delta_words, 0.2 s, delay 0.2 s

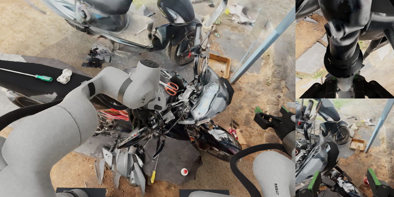R 455 729 290, -2 56 83, 100 2 1, 91. L -45 885 243, -15 88 -44, 66 -25 -71, 30. Camera 1915, 0 91 41, 100 0 0

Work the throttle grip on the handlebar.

L right 97 up 39 near 61 tipnear 6 ccw 18 close 30
